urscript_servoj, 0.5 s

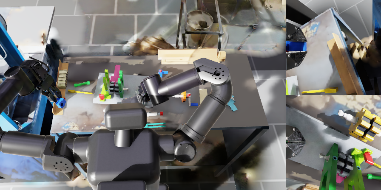R joints 47 -144 -62 -146 -74 59 -7, 387 -53 117, 53 23 -82, 75 32 58, 0. L joints -163 75 -163 -105 -152 5 86, 359 377 133, -18 -26 -95, 92 -39 -6, 19. Camera -323 -65 1276, 52 -1 -85, -2 -100 0
servoj([0.8118, -2.5173, -1.0886, -2.5434, -1.2935, 1.0354, -0.1166]) # right
rq_move(255) # right
servoj([-2.8461, 1.3169, -2.8406, -1.8272, -2.6614, 0.0888, 1.5058]) # left
rq_move(207) # left

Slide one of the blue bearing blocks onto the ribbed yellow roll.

servoj([0.8122, -2.5123, -1.1018, -2.5295, -1.3201, 1.0265, -0.1055]) # right
servoj([-2.8753, 1.5268, -2.7416, -1.8347, -2.4967, 0.1772, 1.5406]) # left
rq_move(245) # left
